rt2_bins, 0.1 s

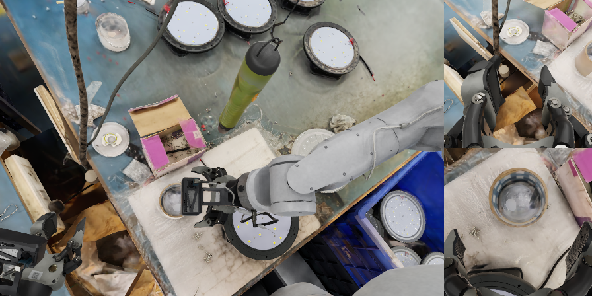R 359 70 91, 33 54 -77, 85 -53 -1, 120. L 442 302 159, 65 -64 -40, -70 -71 0, 39. Camera 329 166 748, 14 -31 -94, -53 -82 19

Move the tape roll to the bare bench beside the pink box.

0 127 128 127 128 128 128 0 128 128 128 128 128 128 174
